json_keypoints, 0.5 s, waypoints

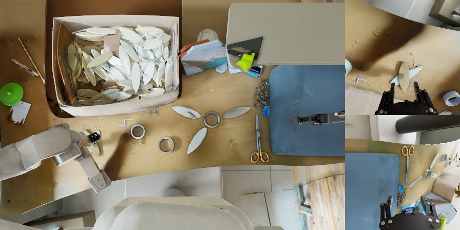R 285 -387 126, 1 58 -81, -4 81 58, 68. L 228 267 43, 7 6 -100, -52 85 2, 44. Camera 152 1 988, 17 0 -98, 0 -100 0
{"right": {"points": [283.3, -456.5, 223.2, 286.4, -422.4, 100.0, 282.8, -350.8, 151.3]}, "left": {"points": [220.1, 259.3, 162.2, 211.7, 293.9, 43.3, 244.8, 239.7, 42.1]}}

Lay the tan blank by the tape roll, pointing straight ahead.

{"right": {"points": [283.2, -456.6, 223.2, 286.4, -423.3, 99.5, 282.7, -350.1, 151.8]}, "left": {"points": [215.4, 260.6, 135.4, 212.2, 295.7, 16.3, 245.8, 241.6, 16.5]}}
